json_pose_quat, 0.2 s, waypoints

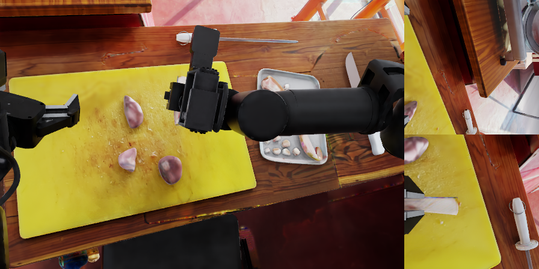R 392 72 104, 39 0 -92, -13 -99 -6, 15. L 356 323 218, 78 -23 -58, -27 -96 2, 107. Camera 142 185 705, 26 -25 -93, -6 -97 24
{"right": {"position": [0.392, 0.072, 0.104], "rotation": [0.015, -0.977, 0.071, -0.198], "gripper": 0.015}, "left": {"position": [0.356, 0.323, 0.218], "rotation": [0.069, 0.882, -0.115, 0.451], "gripper": 0.107}}

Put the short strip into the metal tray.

{"right": {"position": [0.392, 0.071, 0.104], "rotation": [0.015, -0.977, 0.070, -0.200], "gripper": 0.013}}
